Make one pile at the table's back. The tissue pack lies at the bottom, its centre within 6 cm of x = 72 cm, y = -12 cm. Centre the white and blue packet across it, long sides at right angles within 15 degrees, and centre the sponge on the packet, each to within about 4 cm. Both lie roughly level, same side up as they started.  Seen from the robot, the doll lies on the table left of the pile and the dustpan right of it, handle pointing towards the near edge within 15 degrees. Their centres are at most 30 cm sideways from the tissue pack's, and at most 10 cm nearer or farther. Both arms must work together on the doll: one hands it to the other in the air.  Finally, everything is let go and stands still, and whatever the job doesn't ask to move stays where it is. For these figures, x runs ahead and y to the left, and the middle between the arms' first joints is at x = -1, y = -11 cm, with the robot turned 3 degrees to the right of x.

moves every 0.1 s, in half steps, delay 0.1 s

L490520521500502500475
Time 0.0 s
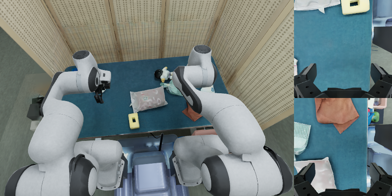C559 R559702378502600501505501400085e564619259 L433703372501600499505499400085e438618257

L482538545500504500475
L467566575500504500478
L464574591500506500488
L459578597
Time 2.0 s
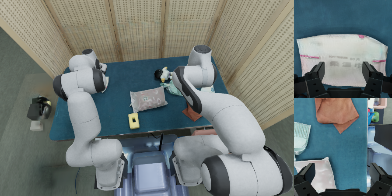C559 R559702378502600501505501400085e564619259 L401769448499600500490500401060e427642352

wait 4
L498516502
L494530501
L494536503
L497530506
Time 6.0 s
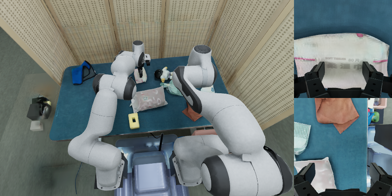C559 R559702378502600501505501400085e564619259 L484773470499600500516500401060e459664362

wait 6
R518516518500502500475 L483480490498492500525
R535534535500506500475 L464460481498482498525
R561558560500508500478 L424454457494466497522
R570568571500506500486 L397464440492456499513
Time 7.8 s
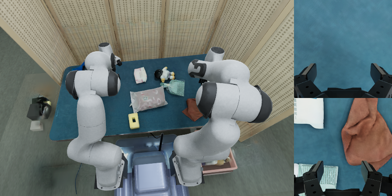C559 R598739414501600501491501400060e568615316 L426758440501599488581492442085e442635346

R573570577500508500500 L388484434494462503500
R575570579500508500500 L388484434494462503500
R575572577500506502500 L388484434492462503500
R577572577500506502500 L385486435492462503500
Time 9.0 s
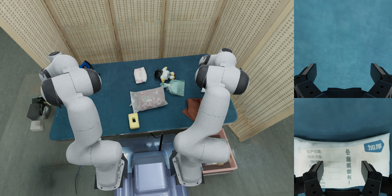C559 R629768445501600500480500402060e581643356 L365750407504597476598500518085e426630340

hold
hold
hold
hold
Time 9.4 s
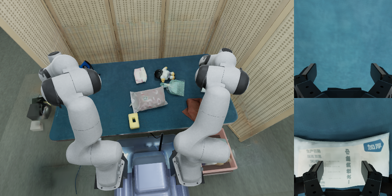C559 R629768445500600500480500402060e581643356 L364750406504597475598500518085e426630340

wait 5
R498510504500502500500
R495522508
R497530508
R501528508
R512512521500488500500
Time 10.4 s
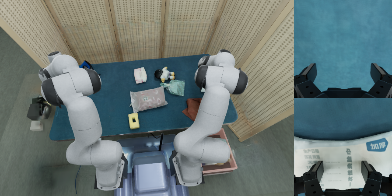C559 R628772445500600500479500402060e582645358 L365750407505597475598500518085e426630340

R521504538500474500500
R524506550498466500500
R520506550498464500500
R510506545500462500500
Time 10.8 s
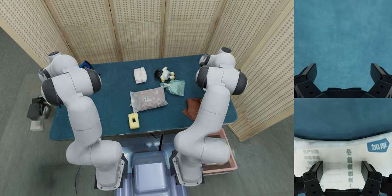C559 R631772452500600500499500400060e585651360 L365750407505597475598500518085e426630340

R504506543500462500500
R499506538498464500500
R493506537498464500500
R485506533500464500500
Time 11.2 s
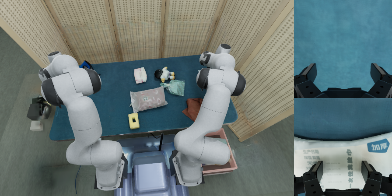C559 R631772461500600500527500404060e587657363 L365750407505597475598500518085e426630340

R481506528500464498500
R474506526500462498500
R466506523498462500500
R458506518498464500500
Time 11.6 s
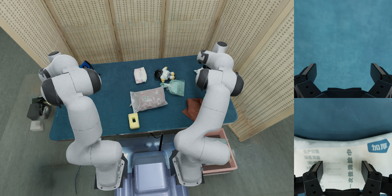C559 R625772467500600500556500417060e587660365 L365750407505597475598500518085e426630340

R456506516498464500500
R457506512500468500500
R463506509500474500500
R482506502500488498500
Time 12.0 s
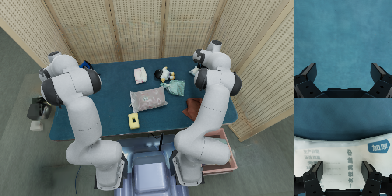C559 R617773470499600500574501432060e586661365 L365750407505597475598500518085e426630340

R494506499
R500494498
R502484498
R502484498
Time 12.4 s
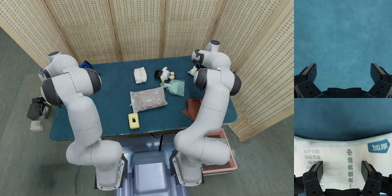C559 R616771470500600501574501433060e585660365 L365750407505597475598500518085e426630340

R502494498
R500506498
R502506498
hold
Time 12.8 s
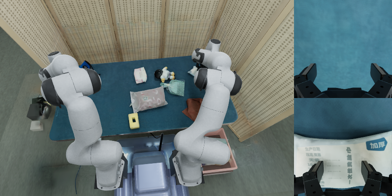C559 R616770470500600500574500433060e585659365 L365750407505597475598500518085e426630340

hold
hold
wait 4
R494480501499494494475
R488462503499488488475
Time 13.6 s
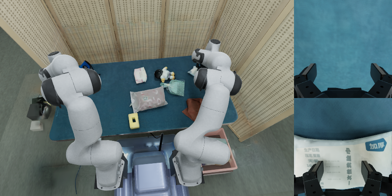C559 R616770470501600500575499433058e584659365 L365750407505597475598500518085e426630340

R467458505498478478478
R456472502497470468486
R445490505493466461495
R441494507491466461500
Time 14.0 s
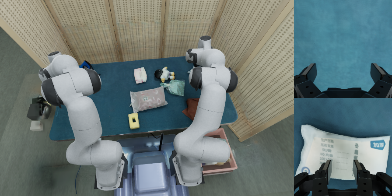C559 R609764472519598500584484449035e576654365 L365750407505597475598500518085e426630340

R445492509489468461500
R447494507488468461500
R445502507484470460500
R445508509482470460500
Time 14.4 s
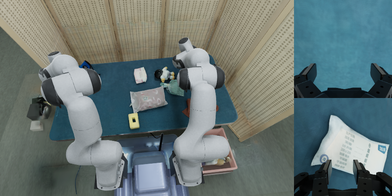C559 R595763474549587501585452477035e560656367 L365750407505597475598500518085e426630340

R455510512481474464500
R463512511483478468500
R481510506486484477500
R488508505489490483500
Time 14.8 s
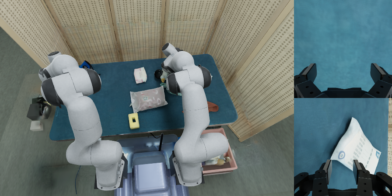C559 R587765475567575501575433496035e551662369 L365750407505597475598500518085e426630340

R498504500495496491500
hold
hold
hold
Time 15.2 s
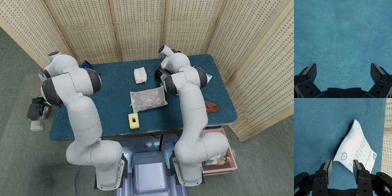C559 R586766476571570501570429500035e548666370 L365750407505597475598500518085e426630340

hold
hold
hold
hold
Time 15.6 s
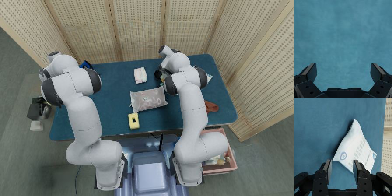C559 R586766476571570501570429501035e548665370 L365750407505597475598500518085e426630340

hold
R506512499500498502500
R514524499
R520528498500496500500
R520524502
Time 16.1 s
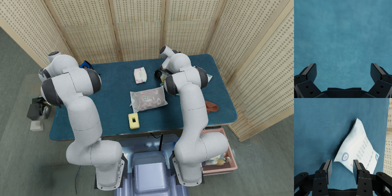C559 R588770475570571501571430502035e549666370 L365750407505597475598500518085e426630340

R518514502
R522506502
R524504504
R522506504
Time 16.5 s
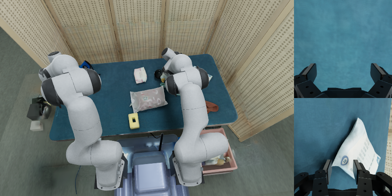C559 R592771475570571502571430502035e550667371 L365750407505597475598500518085e426630340

R512504503
R504502502
R500500502500500498465
R500502502500500498465
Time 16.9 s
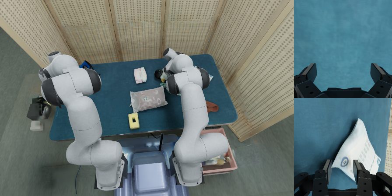C559 R593772475570571502571430502032e551667371 L365750407505597475598500518085e426630340

R502502500500500498468
R502500502500500498477
R502500502500500498485
R502500500500500500494
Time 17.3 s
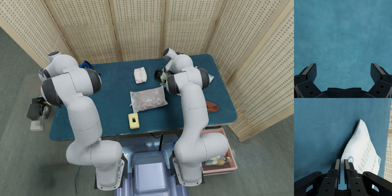C559 R594772476571571502571429502005e551667371 L365750407505597475598500518085e426630340

R500504500
R500504500
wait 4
R504472500
R510444501
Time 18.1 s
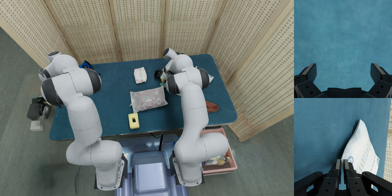C559 R594772476570571502571430502004e551667371 L365750407505597475598500518085e426630340

R514420499
R514420495
R522422496
R532412497
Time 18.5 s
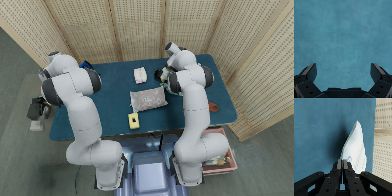C559 R597756476570571502571430502001e553658367 L365750407505597475598500518085e426630340

R538396499
R532392497
R480398494499490494499
R435404490499480490499
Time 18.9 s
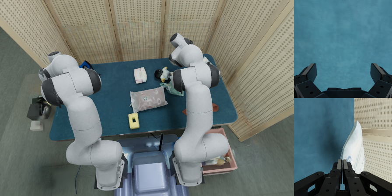C559 R603738477570571503571430503001e555650363 L365750407505597475598500518085e426630340

R385426482501474486499
R375444479503472486499
R377464481503472488499
R375470483505472488499
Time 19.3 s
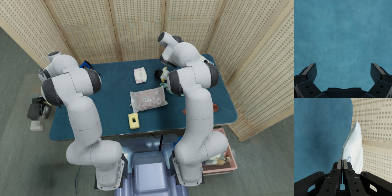C559 R577725474573565520563424518001e547638353 L365750407505597475598500518085e426630340

R375472483505474488499
R371476482505474488499
R371482484505476488499
R373482484507476489499
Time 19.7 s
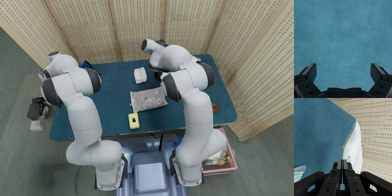C559 R549721471572560536554420527001e540634346 L365750407505597475598500518085e426630340

R371488484505476492499
R373490484503476494499
R373494486502476496499
R371498488502474496499
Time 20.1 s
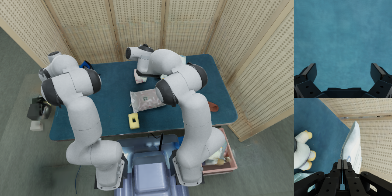C559 R521721468566557549545418535001e533634343 L365750407505597475598500518085e426630340

R369506488502474498499
R370508490502474498499
R372514490502474498499
R372522490502472498499
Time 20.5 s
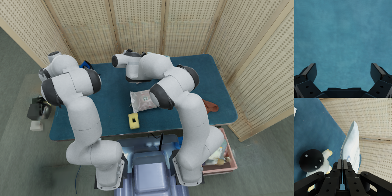C559 R493725464555557561538418543001e526638342 L365750407505597475598500518085e426630340

R378538491502470498499
R386548494504470498499
R430566492504482498499
R469574489504494500499
